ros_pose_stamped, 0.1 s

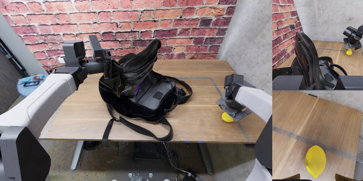R 405 -446 78, 20 -64 -74, -94 -34 5, 74. L 484 85 299, 41 -90 -13, -91 -39 -12, 14. Camera 38 22 641, 69 1 -72, 1 -100 -1
right_pose: {position: {x: 0.4052, y: -0.4460, z: 0.0780}, orientation: {x: 0.769, y: -0.528, z: 0.281, w: 0.224}}
right_gripper: {position: 0.0740}
left_pose: {position: {x: 0.4838, y: 0.0848, z: 0.2987}, orientation: {x: 0.605, y: -0.447, z: 0.575, w: 0.322}}
left_gripper: {position: 0.0143}

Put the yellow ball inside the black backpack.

right_pose: {position: {x: 0.4074, y: -0.4448, z: 0.0713}, orientation: {x: 0.771, y: -0.524, z: 0.288, w: 0.217}}
left_gripper: {position: 0.0000}
